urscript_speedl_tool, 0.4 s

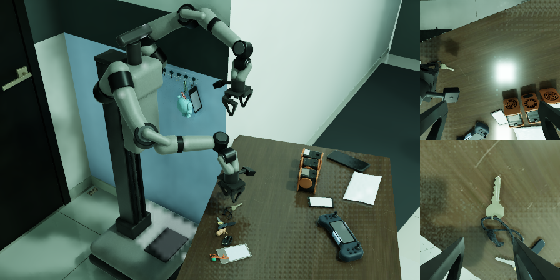R 84 1184 1324, 0 100 -1, 60 -1 -80, 48. L 111 909 1553, 0 100 -3, 57 2 82, 89. Camera 1244, 0 56 83, 100 0 0

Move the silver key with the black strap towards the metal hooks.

speedl(in_tool([0.015, 0.011, 0.051, 0.02, 0.01, 0.04]), a=5) # right
rq_move(118) # right
speedl(in_tool([0.000, 0.000, 0.000, 0.00, 0.00, 0.00]), a=5) # left
rq_move(2) # left
